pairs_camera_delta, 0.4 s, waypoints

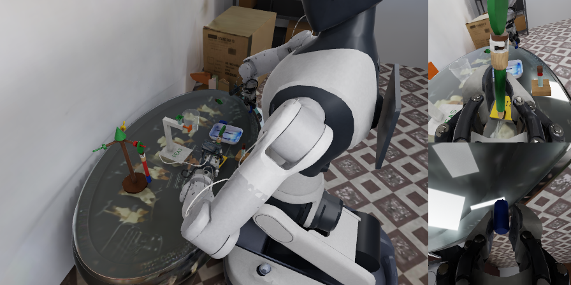R 208 -197 1557, 8 77 63, 65 -52 56, 20. L 11 11 1083, 31 -74 60, 93 36 -3, 14. Camera 958, 0 -72 -69

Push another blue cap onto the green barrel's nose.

R: position x=-4 y=-22 z=-35 rotation rx=-0.2 ry=-1.2 rz=+0.3 grip=-20 | L: position x=-8 y=+3 z=+0 rotation rx=-1.3 ry=+4.3 rz=-6.9 grip=-14
